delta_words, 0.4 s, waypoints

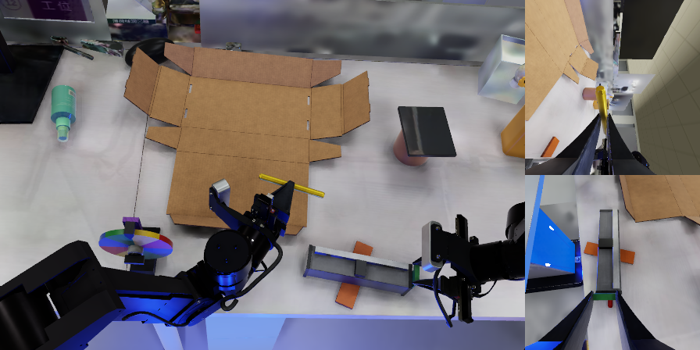R 323 781 283, -63 77 11, 17 0 99, 30. L 94 699 388, 52 0 85, 0 -100 0, 10. Camera 857, 6 86 51, 100 -7 0

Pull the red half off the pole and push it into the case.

R right 10 near 5 ccw 1 open 23 L right 0 tipaway 0 close 10
